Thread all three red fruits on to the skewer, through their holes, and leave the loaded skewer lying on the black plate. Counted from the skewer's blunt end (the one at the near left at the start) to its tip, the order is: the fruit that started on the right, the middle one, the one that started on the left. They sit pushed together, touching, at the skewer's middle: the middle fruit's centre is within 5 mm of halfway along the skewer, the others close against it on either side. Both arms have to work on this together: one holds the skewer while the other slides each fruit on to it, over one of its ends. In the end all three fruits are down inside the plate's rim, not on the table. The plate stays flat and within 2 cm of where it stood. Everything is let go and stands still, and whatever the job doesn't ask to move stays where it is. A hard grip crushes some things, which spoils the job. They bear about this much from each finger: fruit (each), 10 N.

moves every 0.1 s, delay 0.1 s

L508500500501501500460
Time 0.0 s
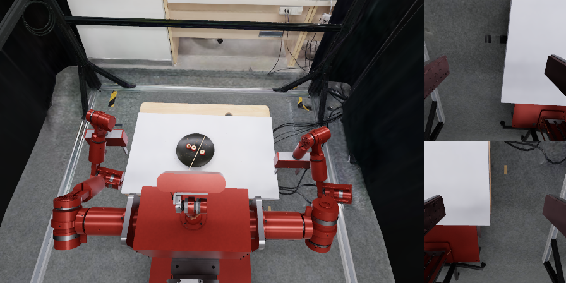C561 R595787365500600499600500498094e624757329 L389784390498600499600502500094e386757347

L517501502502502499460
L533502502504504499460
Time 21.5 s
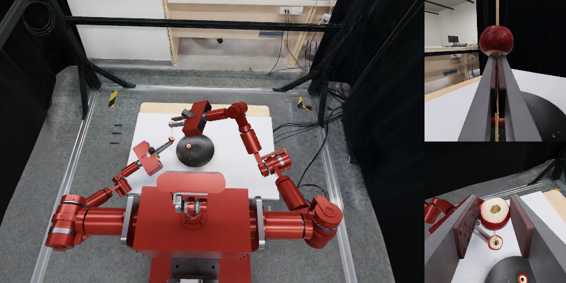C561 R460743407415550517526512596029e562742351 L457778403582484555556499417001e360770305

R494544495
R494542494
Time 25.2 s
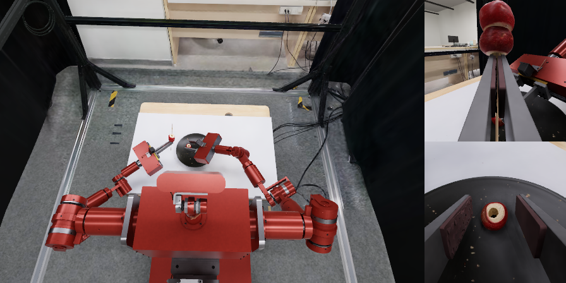C561 R474808414422550538544499590040e572767328 L457778403582484555556499417001e360770305

hold
hold
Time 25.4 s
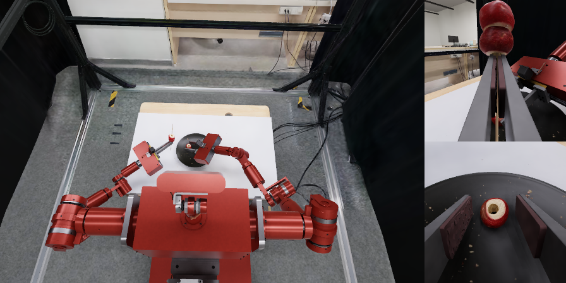C561 R474809414422550538544500590040e571767328 L457778403582484555556499417001e360770305

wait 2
R500500500500500500495
R500500500500500500495
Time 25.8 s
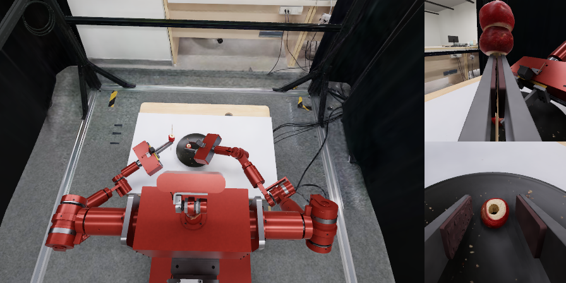C561 R474809414422550538544500590039e571767328 L457778403582484555556499417001e360770305

R500500500500500500495
R500500500500500500495
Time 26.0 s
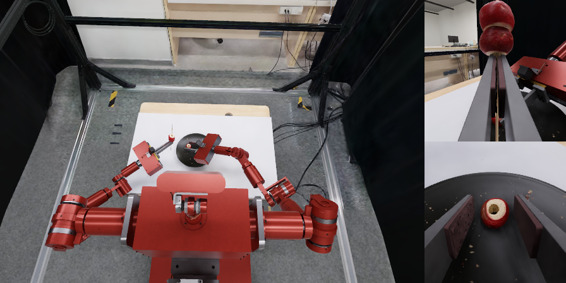C561 R474809414422550538544500590036e571767328 L457778403582484555556499417001e360770305

R500500500500500500495
R500500500500500500495
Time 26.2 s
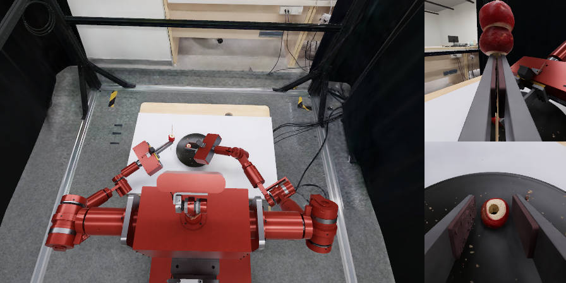C561 R474809414422550538544500590032e571767328 L457778403582484555556499417001e360770305

R500500500500500500495
R500500500500500500495
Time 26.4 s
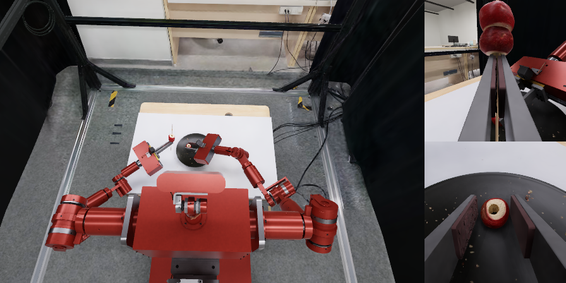C561 R474809414422550538544500590029e571767328 L457778403582484555556499417001e360770305

R500500500500500500495
hold
